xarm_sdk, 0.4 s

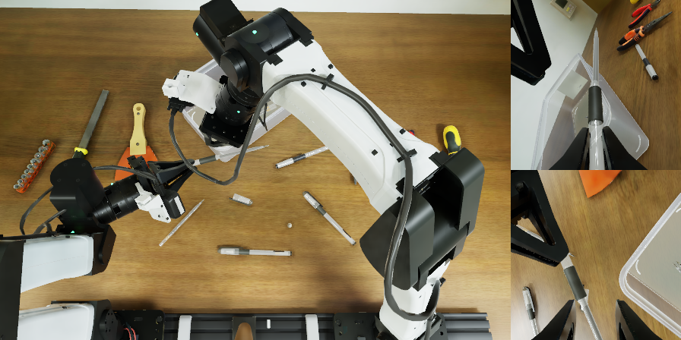R 312 61 193, -4 39 -92, 96 -23 -14, 27. L 275 110 141, 52 -84 -15, -62 -26 -74, 9. Camera 39 -1 747, 36 -1 -93, 1 -100 1
right.set_servo_cartesian([312.3, 61.3, 193.5, -171.2, -21.2, 73.1])
right.set_gripper_position(250)
left.set_servo_cartesian([274.7, 110.5, 141.5, -101.3, -41.1, -140.5])
left.set_gripper_position(84)

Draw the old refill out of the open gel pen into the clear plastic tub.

right.set_servo_cartesian([292.4, 78.9, 169.4, -169.5, -25.7, 97.8])
right.set_gripper_position(259)
left.set_servo_cartesian([274.6, 110.5, 141.4, -101.3, -41.1, -140.5])
left.set_gripper_position(0)
